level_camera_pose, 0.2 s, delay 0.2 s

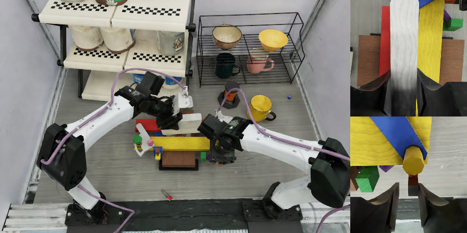R 148 869 357, 1 96 28, 100 0 -5, 28. L -1 794 470, 74 67 5, 4 3 -100, 28. Camera 953, -1 85 53, 100 1 0
R537717339501596528600500495028 L500699367574567505504503400028

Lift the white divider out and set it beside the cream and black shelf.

R537715339503596527600499495029 L499696368575566505504503400000
